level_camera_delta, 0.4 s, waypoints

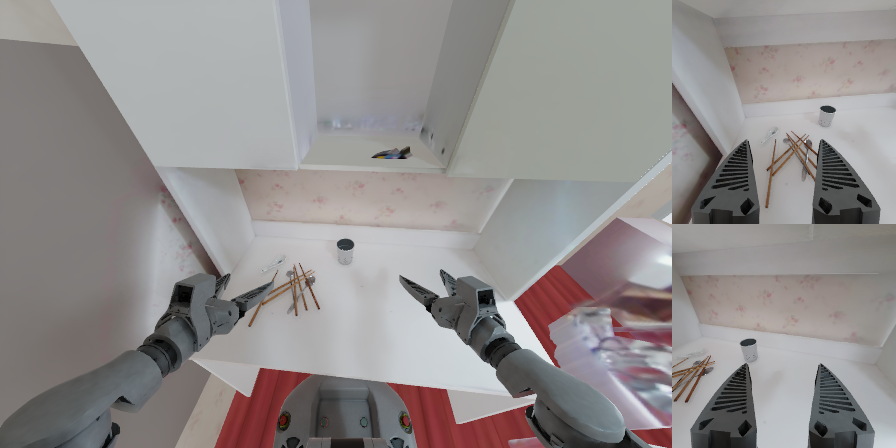R 253 476 340, -14 38 91, 99 -1 15, 119. L -245 450 308, 12 48 87, 99 5 -16, 119. Base. Camera 699, -1 63 78, 100 1 0

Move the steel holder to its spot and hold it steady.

R424568601500462500500 L493545527467540515500 B500500500
